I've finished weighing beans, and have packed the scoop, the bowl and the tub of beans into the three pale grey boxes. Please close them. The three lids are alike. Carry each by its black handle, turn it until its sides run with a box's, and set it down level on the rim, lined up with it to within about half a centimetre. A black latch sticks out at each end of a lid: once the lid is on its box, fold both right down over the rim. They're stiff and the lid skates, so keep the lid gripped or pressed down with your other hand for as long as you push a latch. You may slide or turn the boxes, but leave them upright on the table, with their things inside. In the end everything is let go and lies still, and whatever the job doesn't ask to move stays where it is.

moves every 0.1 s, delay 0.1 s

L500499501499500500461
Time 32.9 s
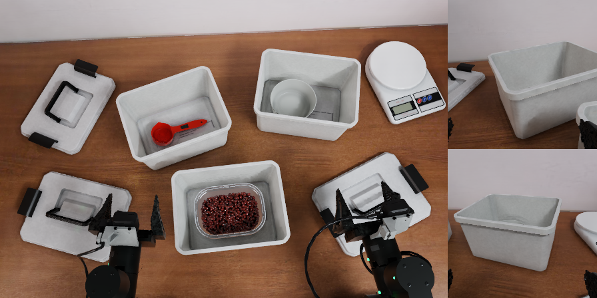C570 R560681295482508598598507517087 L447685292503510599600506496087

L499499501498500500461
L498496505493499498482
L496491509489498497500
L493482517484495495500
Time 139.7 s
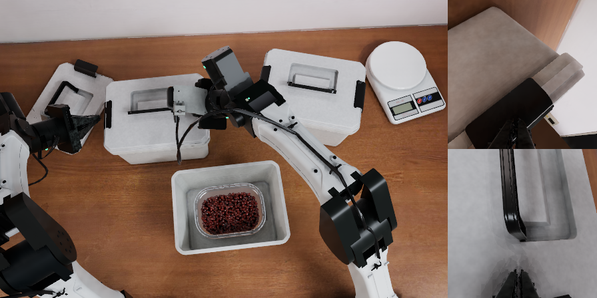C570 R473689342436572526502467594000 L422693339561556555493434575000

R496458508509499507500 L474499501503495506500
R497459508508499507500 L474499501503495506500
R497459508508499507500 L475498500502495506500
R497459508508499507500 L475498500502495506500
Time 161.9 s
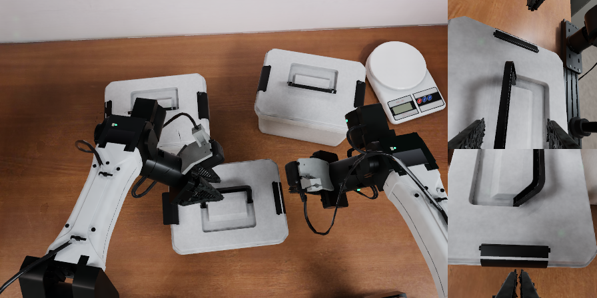C570 R525681292428569494488496599000 L491677293578559480514452413046

R472512493493502499500 L470482493524497501500
R480519490492503499500 L463489483532494505500
R487526487490502498500 L460498477536493508500
R495527487491502497500 L461505476533492511460
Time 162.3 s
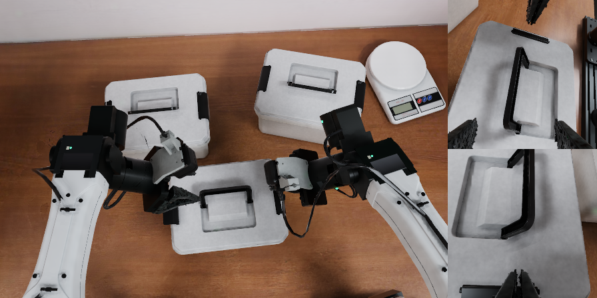C570 R516682293427568496488493599000 L478671292576564504523479405052

R497525489492501498500 L464509478529493512460
R498524489493500498500 L472510482522495511470
R498523489493500498500 L478510486517496509487
R498522488493499498500 L488510491511499506500
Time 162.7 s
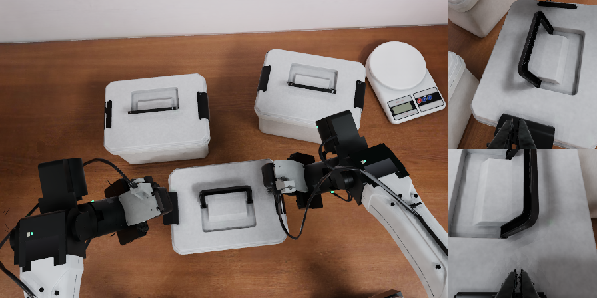C570 R516686293427568496490494599000 L466670285564568536535515408001

R498521488493499498500 L494509494506501504500
R498519489493499498500 L500509496502502501500
R498517489493499498500 L502508497
R498516489493499498500 L504507497
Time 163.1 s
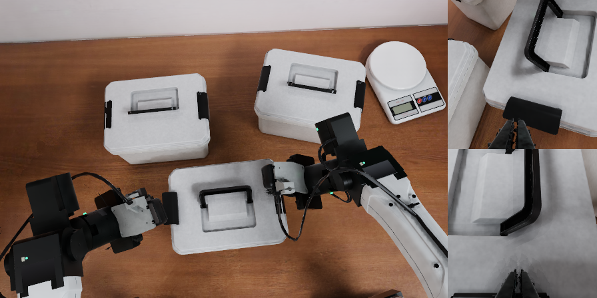C570 R516687293427568497490494599000 L462671284559568542536524410000

R498516489493499498500 L504506497
R498516489493499498500 L504506497
R498516489493499498500 L505506497
R498514491494499498500 L504504498
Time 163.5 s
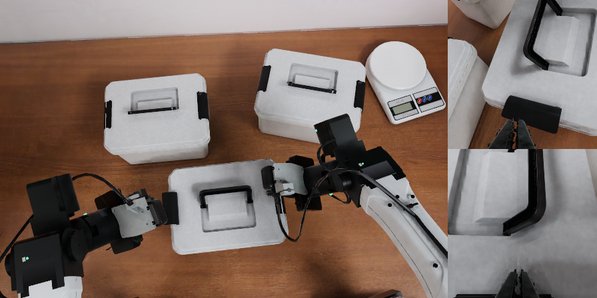C570 R515689292427569495490496599000 L462672284559569542536524410000

R499509495496500499500 L504502498
R500506496497500499500 L504500499
R500506496497500499500 L504499499
R500506497 L503499500
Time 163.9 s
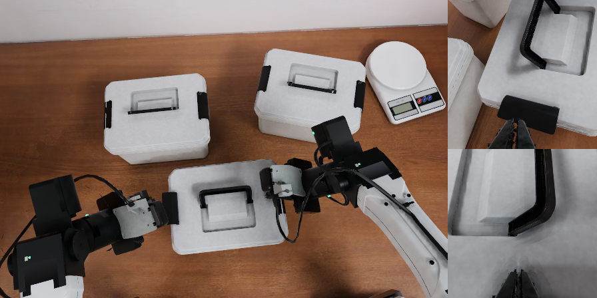C570 R515690291428569494490499599000 L462673283560568541536524410000

R501506497 L502499500
R501506497
R501506498
R502506498
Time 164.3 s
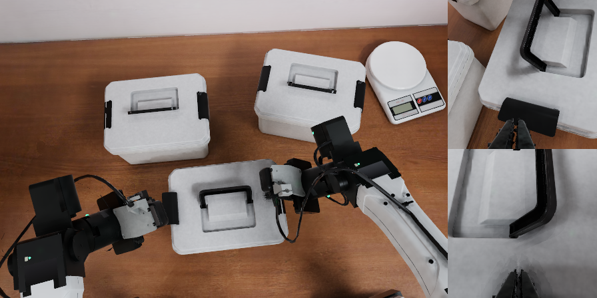C570 R515690291427568493490499599000 L463672284561568542535524410000

R502505498
R502506498
R502506498
R502505498
R502505498
R502506499 L499503500
R501506499 L500505500
R501506499 L500514501500501500500
R501506500 L500520502
R501506500 L501525501500502499500
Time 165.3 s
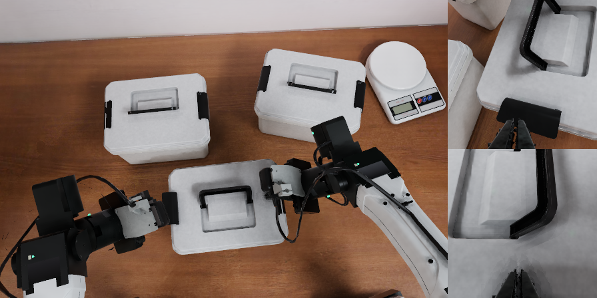C570 R515690291427568492490500599000 L463675284561567542535524410000

R501506500 L501526500
R501506500 L501523499
R501506500 L500520498
R501506500 L497516499
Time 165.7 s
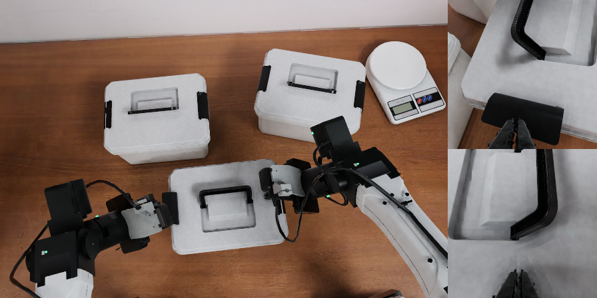C570 R514690291426567492489500599000 L463684284562567541534524409000

R502506501 L494514499
R502506501 L493515498
R502506501 L491519498
R501506501500500497500 L491522498
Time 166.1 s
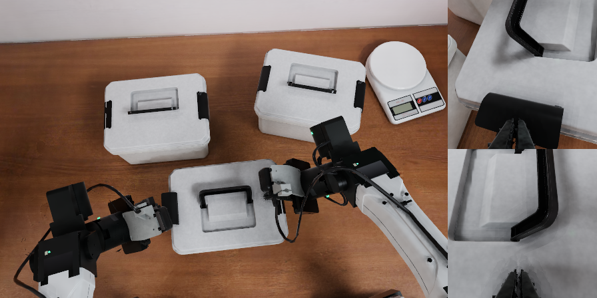C570 R514690291426567492489500599000 L463686284564564542533526409000

R501506501500500497500 L492523498498499503500
R500506500500500497500 L495524497497499502500
R500506501500500497500 L497524497497500502500
R500506501500500497500 L501523497496500502500
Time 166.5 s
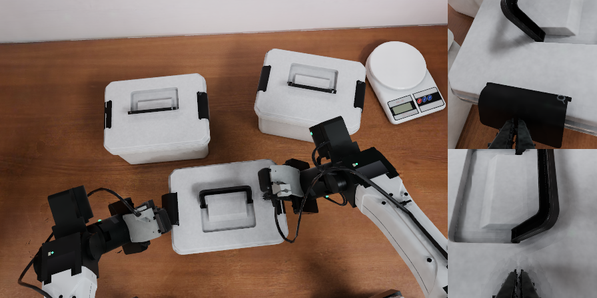C570 R514690291426567491489500599000 L462690285563564544533528410000

R500506501500501497500 L504523496496500501500
R500506501500501497500 L506521495495500501500
R501506501500501496500 L508516495494499499500
R502506501500501496500 L509511495494500498500
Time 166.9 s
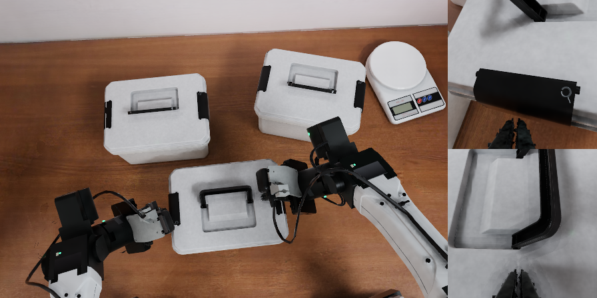C570 R513690290426567491489501599000 L461695286561566545533531411000

R503506502500501496500 L509509494494500497500
R503506502501501496500 L509506493495501496500
R503506502501501496500 L509505492495501496500
R504506502501501496500 L508505492495502496500
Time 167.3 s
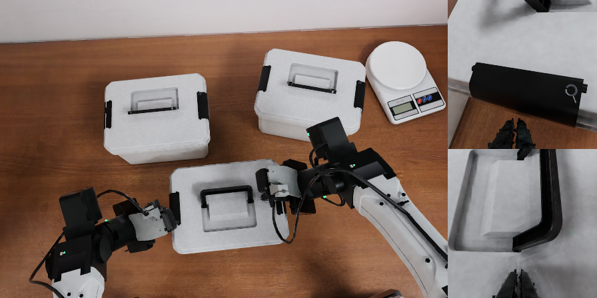C570 R513690290426566491489501599000 L461697286559567545534530411000

R505506502501501496500 L508505492496502496500
R507506503501501496500 L504503492496502496500
R509506503501501496500 L499500492496502496500
R509503503501501496500 L490492492497502496500
R509499504501501496500 L482481497501503498500
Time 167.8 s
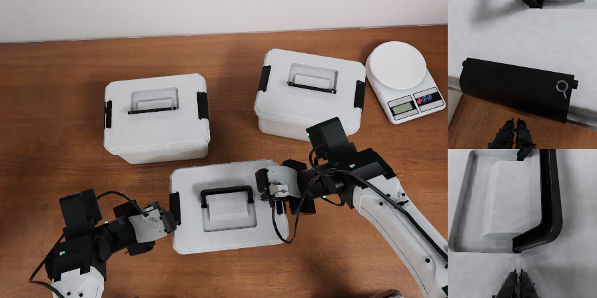C570 R512690290426566491489501599000 L462698283561568541535523409000

R509487504501501496500 L482475506507503501500
R509475505502501497500 L485476511510503503500
R506465510505501498500 L492485508508502503500
R502455515509500501500 L496491508506501503500
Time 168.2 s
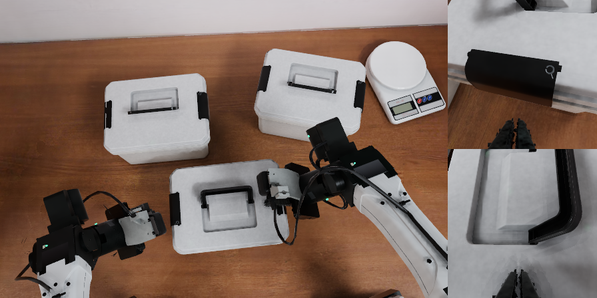C570 R515689287430570486489509599000 L459695282564567538534520408000

R499457516510500504500 L497493507504500502500
R498465515510500505500 L496494506503499502500
R499472512509500505500 L496494506503499502500
R499474512509500505500 L496494505503499502500
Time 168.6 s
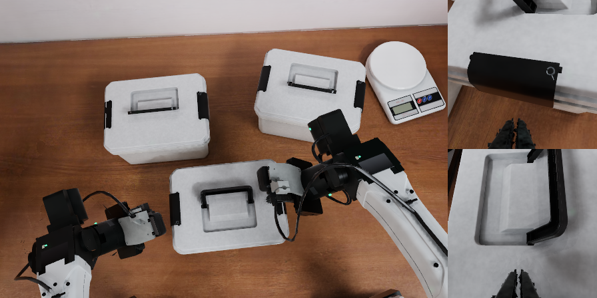C570 R515684288431571486489508599000 L459694282564566539533522408000

R499474512509500505500 L496494505503499502500
R499474511509500505500 L496494505503499502500
R499474512509500505500 L496495505502499502500
R499478509507500504500 L496495504
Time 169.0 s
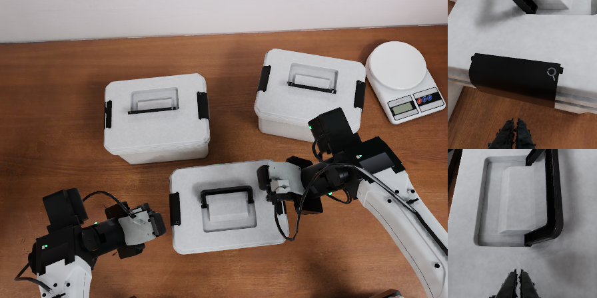C570 R515683289431571488489506599000 L459694283564566539533523408000

R500484505505500504500 L496497504
R500489502503500503500 L497499502
R499493500 L498500501
R499496500
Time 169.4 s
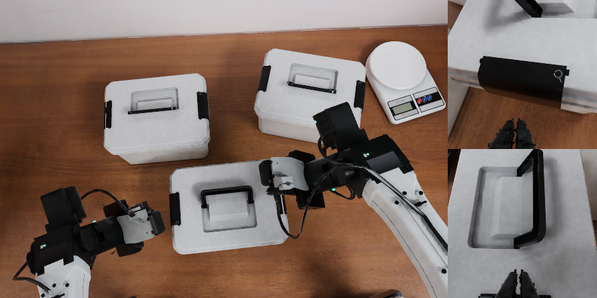C570 R515679291429570491489501599000 L458693283563566540533524409000

R499498500
hold
hold
hold
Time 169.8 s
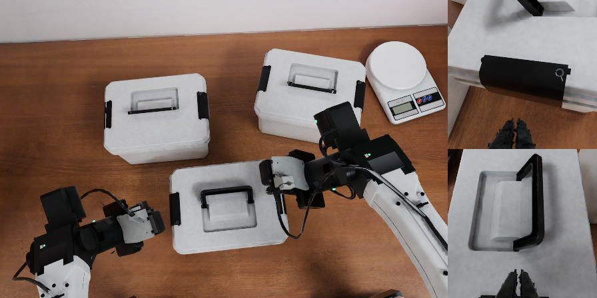C570 R515678291428569492489500599000 L458693284563567540533524409000

hold
R502500500500502499500 L499495499
R505499500501504499500 L497490498
R514497501502512496500 L494478498500499500500
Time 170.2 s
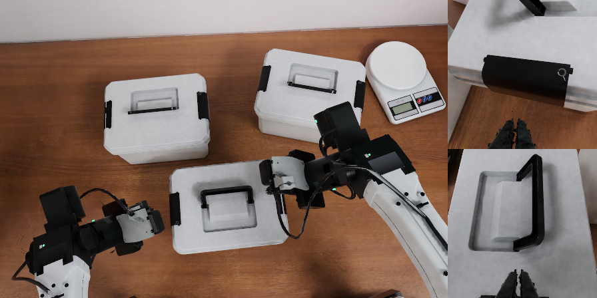C570 R515677291428569492489500599000 L458692284562567541533525409000

R524497501501520494500 L490470497500498501500
R536499502501531492500 L486468501499492504500
R544503504499540492500 L483472504497486507500
R548505505499546494500 L480478506493475507500
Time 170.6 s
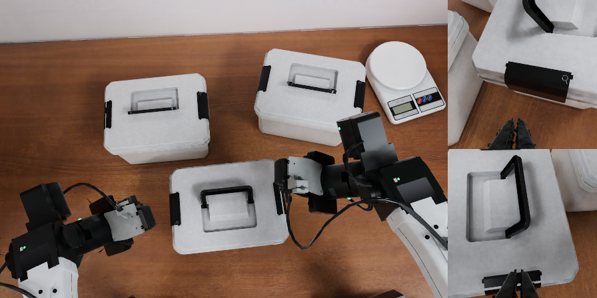C570 R522671291429570512508492599000 L455682284559568543537524411000

R549506506498549496500 L477483507490466506500
R549507507498550500540 L476487507491459502500
R550507509498550504540 L475488509494455500500
R550508509499550508540 L475489508498452495500
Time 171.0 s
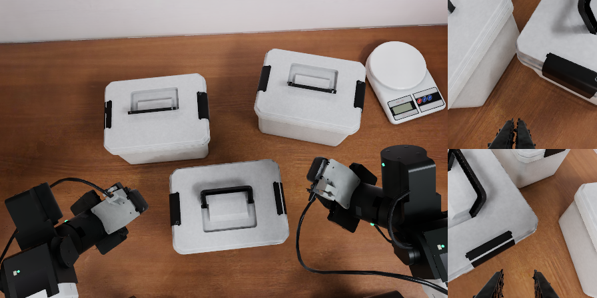C570 R535666292442566547550484585029 L448674287538573557561526425000

R550508509501550511540 L474490507501451491500
R548508509502547514537 L474495506504452486540
R547508509502545516517 L474501504505453482540
R542508508502540516500 L475504504507456479540
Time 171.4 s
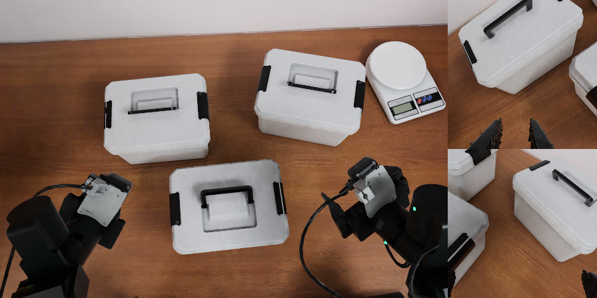C570 R548661293461553575584487553085 L442665291512563577588529462028

R538512507502535516500 L476504504509459478540
R531513507501528512500 L478505503510465480538
R526513506500522510500 L480507501509470481518
R519514505498516506500 L483509500506477485500
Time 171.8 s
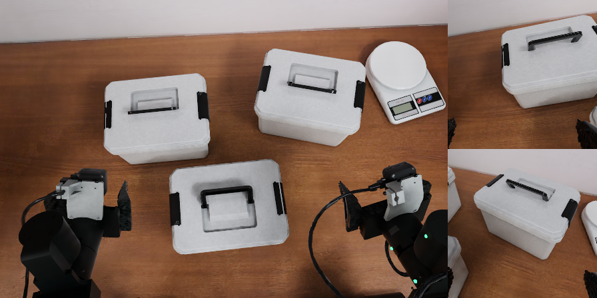C570 R556660294476543587596498527086 L437661293494549587599513499084

R514514504498512504500 L487510499504483488500
R510514504497509502500 L491511499501489493500
R508514504497507501500 L494512499500493496500
R507514504497506500500 L496511499499495498500
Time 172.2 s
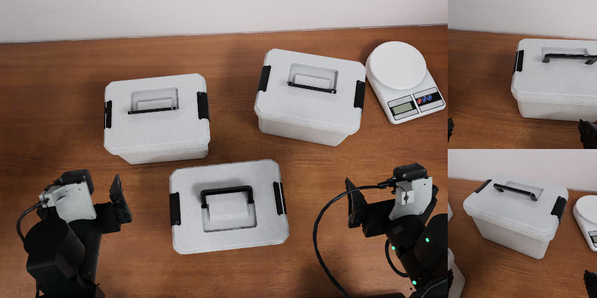C570 R559660294481541589598503520086 L434661293486543589599501515086

R507514504497505499500 L497512498498497499500
R506512504498504499500 L497512498498498500500
R503508503 L497512499497498501500
R501505502 L497509499
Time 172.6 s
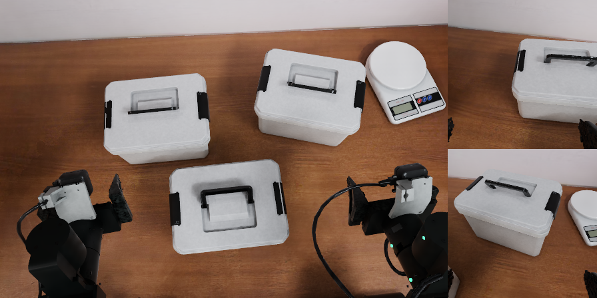C570 R561662295485542589599503515086 L434662293485544589599499517086

R500503501 L498505499
L499504500
R498501501 L500502500
R498501500
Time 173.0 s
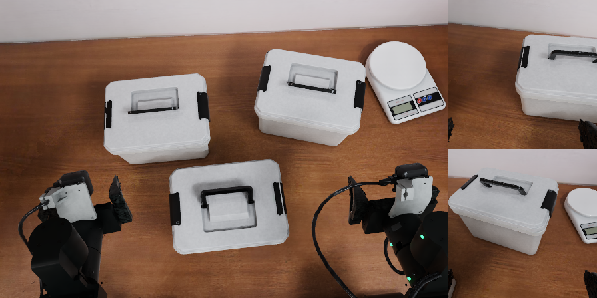C570 R561663295487543589599503513086 L433663293483545588598500519086

hold
hold
hold
hold
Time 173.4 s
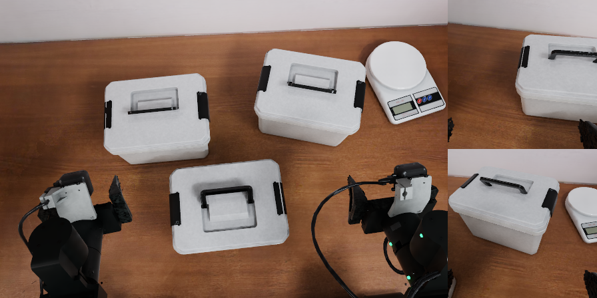C570 R561663296487543589599503514086 L433663293483545588598500519086

hold
hold
hold
hold
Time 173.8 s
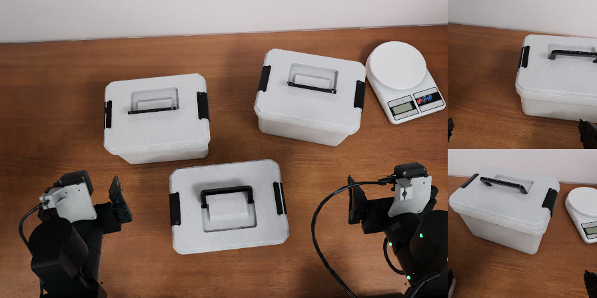C570 R561663296487543589599503514086 L433663293483545588598500519086

hold
hold
hold
hold
